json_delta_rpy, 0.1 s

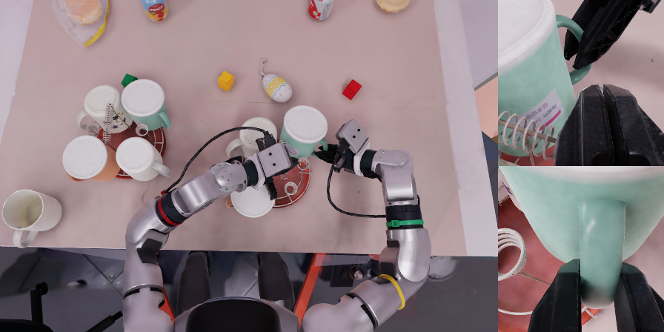R 364 -195 117, 39 69 -61, 75 -62 -22, 15. L 324 -121 171, 30 -86 -40, -95 -32 -2, 2. Camera 137 -5 853, 26 -3 -97, -2 -100 2

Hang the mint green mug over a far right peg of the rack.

{"right": {"position": {"x": 0.7, "y": -0.2, "z": -1.3}, "rotation": {"roll": -0.1, "pitch": -0.7, "yaw": 0.0}, "grip": 0.00}, "left": {"position": {"x": -0.7, "y": -0.4, "z": 0.5}, "rotation": {"roll": -0.1, "pitch": -0.3, "yaw": 0.0}}}
